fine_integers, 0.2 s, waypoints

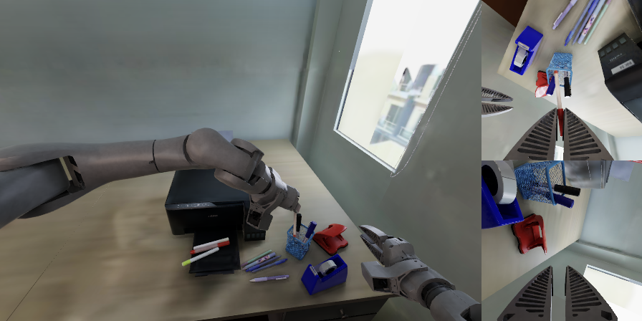R 459 -370 166, 92 -6 -38, 38 21 90, 24. L 499 -143 233, 43 -52 -74, 67 73 -13, 10. Base. Camera 46 28 675, 86 -1 -51, -1 -100 0
45929,-37010,16562,13208,15722,8130,2376,49856,-14339,23272,8383,23158,-4879,1047,0,0,0

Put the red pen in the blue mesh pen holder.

46016,-37030,16545,13124,15670,8136,2418,50876,-17324,24603,10250,21734,-4016,0,0,1,-3
